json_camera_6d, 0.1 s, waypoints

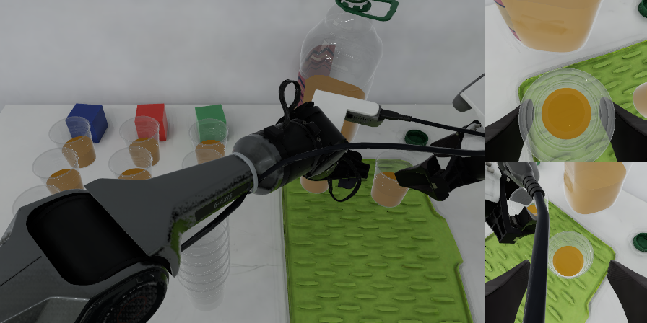R 254 3 567, -46 10 88, 76 -46 46, 82. L 119 10 645, 21 15 97, 94 24 -24, 70. Camera 511, 0 -70 -71
{"right": {"position": [0.254, 0.003, 0.567], "rotation": [-0.451, -0.882, -0.134, 0.762, -0.459, 0.456], "gripper": 0.082}, "left": {"position": [0.119, 0.010, 0.645], "rotation": [0.270, -0.958, 0.093, 0.940, 0.242, -0.239], "gripper": 0.070}}

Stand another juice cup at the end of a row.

{"right": {"position": [0.253, 0.003, 0.567], "rotation": [-0.454, -0.880, -0.138, 0.757, -0.463, 0.461], "gripper": 0.077}, "left": {"position": [0.119, 0.010, 0.645], "rotation": [0.264, -0.961, 0.082, 0.941, 0.238, -0.241], "gripper": 0.064}}
